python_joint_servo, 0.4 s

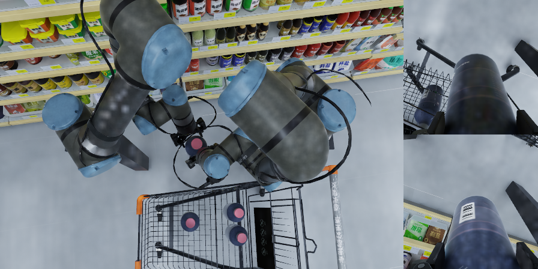R joints 42 -130 -142 -3 70 -78, -65 0 -693, 27 17 -95, -51 86 0, 79. L joints -144 -131 -150 9 70 -85, -11 32 -689, -27 -17 -95, 51 -86 1, 80. Camera -261 6 474, 23 -1 -97, -1 -100 1
right.servo_j([0.738, -2.261, -2.478, -0.061, 1.228, -1.354])
right.gripper.move(0.079)
left.servo_j([-2.520, -2.293, -2.622, 0.161, 1.224, -1.482])
left.gripper.move(0.080)

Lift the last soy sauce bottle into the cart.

right.servo_j([0.797, -2.143, -2.468, -0.201, 1.226, -1.337])
right.gripper.move(0.078)
left.servo_j([-2.616, -2.174, -2.672, 0.137, 1.216, -1.624])
left.gripper.move(0.078)
